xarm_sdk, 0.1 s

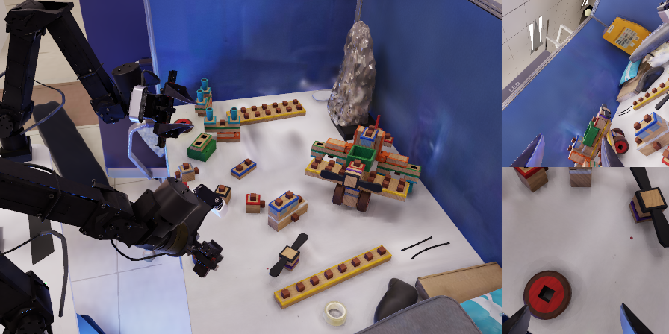R 321 -249 75, 62 23 -75, 35 -94 0, 67. L 381 -4 211, 48 -85 23, -38 -43 -82, 45. Camera 161 -819 740, 31 71 -63, 92 -40 0
right.set_servo_cartesian([320.8, -248.6, 75.0, -179.7, -41.4, 20.0])
right.set_gripper_position(652)
left.set_servo_cartesian([381.3, -4.1, 211.0, -74.5, -31.8, -159.1])
left.set_gripper_position(431)

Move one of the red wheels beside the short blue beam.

right.set_servo_cartesian([308.8, -240.4, 68.5, -179.8, -42.8, 20.9])
right.set_gripper_position(716)
left.set_servo_cartesian([381.4, -4.1, 211.0, -74.5, -31.8, -159.1])
left.set_gripper_position(440)
